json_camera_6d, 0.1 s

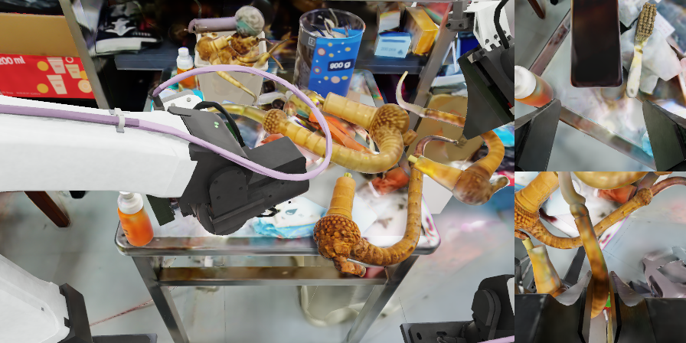R 306 -65 512, -30 32 90, 80 -42 42, 17. L -100 15 559, -39 -29 87, 88 -38 27, 86. Camera 556, 3 -67 -74
{"right": {"position": [0.306, -0.065, 0.512], "rotation": [-0.515, -0.847, 0.131, 0.802, -0.422, 0.423], "gripper": 0.017}, "left": {"position": [-0.100, 0.015, 0.559], "rotation": [-0.253, -0.876, -0.410, 0.883, -0.382, 0.271], "gripper": 0.086}}

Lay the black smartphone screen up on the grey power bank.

{"right": {"position": [0.280, -0.070, 0.519], "rotation": [-0.537, -0.834, 0.128, 0.776, -0.428, 0.464], "gripper": 0.000}, "left": {"position": [-0.112, 0.010, 0.527], "rotation": [-0.189, -0.932, -0.309, 0.924, -0.275, 0.267], "gripper": 0.087}}
